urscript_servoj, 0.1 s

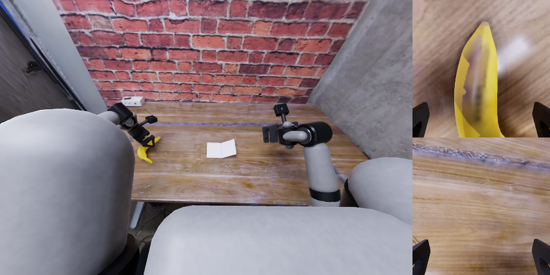R joints 11 22 8 -149 29 85 19, 501 -246 143, 75 -12 -66, 2 -98 20, 89. L joints -33 58 -32 -89 16 51 -49, 535 372 35, 19 -17 -97, -63 -77 1, 89. Torso joints 684. Base. Camera 66 58 550, 70 1 -72, 1 -100 0
servoj([0.1872, 0.3889, 0.1383, -2.6073, 0.5114, 1.4752, 0.3384]) # right
rq_move(3) # right
servoj([-0.5742, 1.0048, -0.5595, -1.5477, 0.2799, 0.8920, -0.8595]) # left
rq_move(4) # left
set_torso([0.684])
set_base([0.000, 0.000, 0.0000])

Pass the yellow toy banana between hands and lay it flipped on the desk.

servoj([-0.5701, 0.9872, -0.5583, -1.5276, 0.2660, 0.8832, -0.8585]) # left
rq_move(0) # left
set_base([0.000, 0.000, 0.0002])
